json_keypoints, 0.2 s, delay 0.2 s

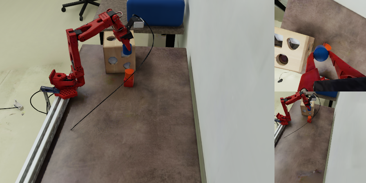R 201 139 169, 29 18 -94, 50 -86 -1, 35. Camera 341 -739 728, -8 74 -67, 99 11 -1
{"arm": {"points": [166.5, 117.7, 282.2, 187.3, 162.7, 169.5, 215.3, 114.8, 169.2]}}

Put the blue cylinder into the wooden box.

{"arm": {"points": [143.8, 153.0, 303.3, 163.6, 199.6, 192.4, 192.3, 167.5, 192.4]}}
